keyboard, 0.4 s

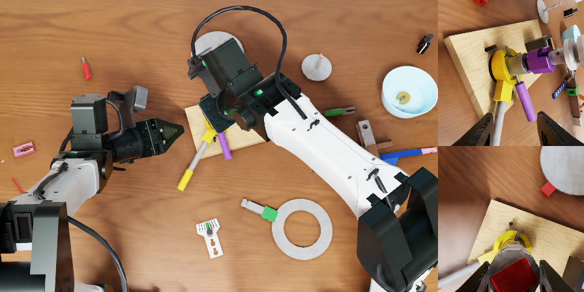R -4 756 355, -28 87 41, 80 -2 60, 32. L -91 802 313, 76 49 42, 60 -78 -17, 31. Camera 898, 0 94 33, 100 0 0

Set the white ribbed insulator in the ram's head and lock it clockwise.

R> f3 x32 L> x1
